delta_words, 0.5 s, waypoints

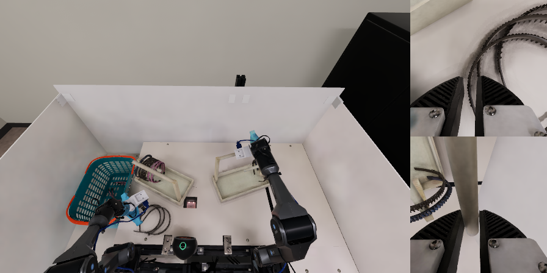R 260 682 488, 25 78 57, -28 -50 82, 17. L -316 894 262, 18 94 29, 61 12 -78, 15. Camera 923, 1 77 64, 100 -1 0

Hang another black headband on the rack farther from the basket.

R right 0 tipaway 0 close 17 L right 0 tipaway 0 close 15
